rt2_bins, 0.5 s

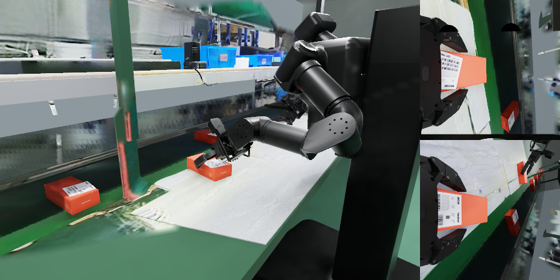R 410 -259 20, 26 69 -67, 94 -35 0, 108. L 300 370 24, 74 -1 -67, -2 -100 -1, 108. Camera -468 1031 433, 71 -64 -29, -67 -74 0

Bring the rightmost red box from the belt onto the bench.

0 125 123 141 128 129 128 0 122 124 153 128 129 128 1
